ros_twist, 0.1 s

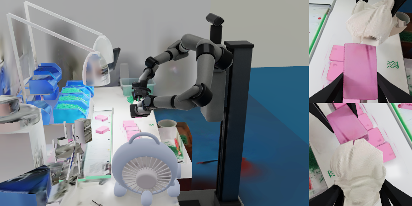R 379 -126 107, 21 49 -84, 91 -41 -1, 45. L 392 -22 88, 9 -82 -56, -99 -10 0, 41. Camera 479 1801 815, -9 -93 -34, -100 10 0

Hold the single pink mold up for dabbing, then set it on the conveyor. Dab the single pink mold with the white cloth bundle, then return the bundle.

right_twist: {linear: {x: -0.051, y: -0.135, z: -0.044}, angular: {x: -0.30, y: 0.27, z: -0.39}}
right_gripper: {position: 0.041}
left_twist: {linear: {x: 0.156, y: 0.175, z: 0.011}, angular: {x: 0.08, y: 0.00, z: 0.25}}
left_gripper: {position: 0.027}
